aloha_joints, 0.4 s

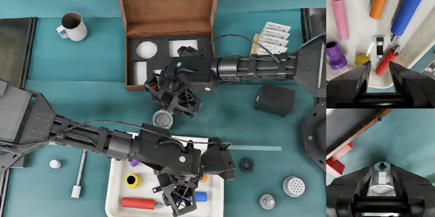R joints -13 29 2 7 57 105, 83 -13 24, -8 4 -100, -53 -85 1, 23. L joints -11 38 -25 -9 88 -31, -128 -1 90, -12 20 -97, -93 -35 5, 27. Camera -159 -11 792, 30 3 -95, 2 -100 -2
[-0.199, 0.655, -0.442, -0.165, 1.537, -0.549, 0.39, -0.222, 0.514, 0.028, 0.118, 0.995, 1.831, 0.34]

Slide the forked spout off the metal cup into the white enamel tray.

[-0.199, 0.655, -0.442, -0.165, 1.537, -0.549, 0.38, -0.223, 0.511, 0.032, 0.120, 0.986, 1.821, 0.54]
